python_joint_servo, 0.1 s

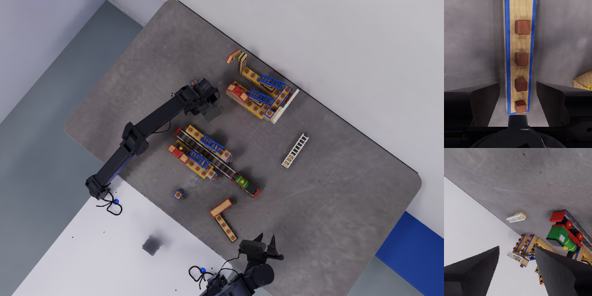R joints -21 43 35 -28 -23 -56, 272 -331 183, 81 12 -57, -47 72 -51, 44. L joints -13 152 141 -62 2 99, 560 186 18, 25 -10 -96, 90 -34 27, 44. Camera 296 -116 1526, 10 9 -99, 61 -79 -1
right.servo_j([-0.365, 0.753, 0.609, -0.495, -0.397, -0.970])
right.gripper.move(0.044)
left.servo_j([-0.225, 2.651, 2.457, -1.089, 0.040, 1.727])
left.gripper.move(0.044)

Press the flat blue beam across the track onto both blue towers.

left.servo_j([-0.226, 2.648, 2.454, -1.080, 0.031, 1.729])
left.gripper.move(0.000)
